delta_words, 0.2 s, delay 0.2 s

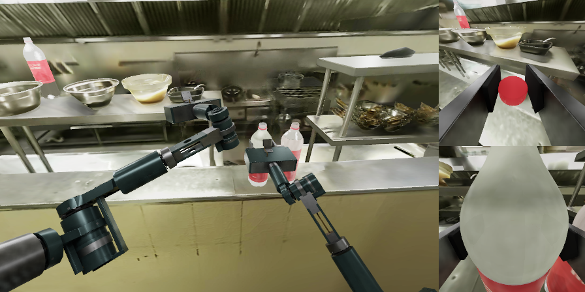R 153 398 678, -8 2 100, 100 0 8, 72. L -131 258 681, -45 27 85, 88 0 47, 29. Base. Head 0 31. Camera 592, 0 52 86, 100 1 0

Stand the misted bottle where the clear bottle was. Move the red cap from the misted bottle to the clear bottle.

R right 1 down 6 tipaway 1 close 11 L right 0 tipaway 0 close 11 B500500500 E500500
